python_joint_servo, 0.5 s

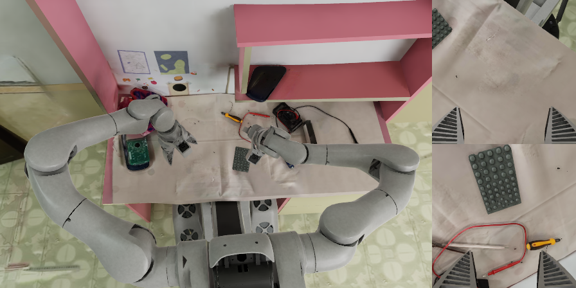R joints -15 -65 -95 -141 -47 -27 75, 489 -140 102, 49 2 -87, 47 83 29, 92. L joints -34 50 136 -115 -11 -1 -56, 438 154 109, 0 -10 -99, -57 82 -9, 119. Camera -42 41 1258, 40 -2 -92, -9 -100 -2
right.servo_j([-0.256, -1.128, -1.665, -2.467, -0.814, -0.465, 1.301])
right.gripper.move(0.092)
left.servo_j([-0.587, 0.866, 2.382, -2.003, -0.183, -0.017, -0.980])
left.gripper.move(0.119)

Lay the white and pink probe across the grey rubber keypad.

right.servo_j([-0.061, -1.154, -1.773, -2.317, -0.726, 0.037, 1.160])
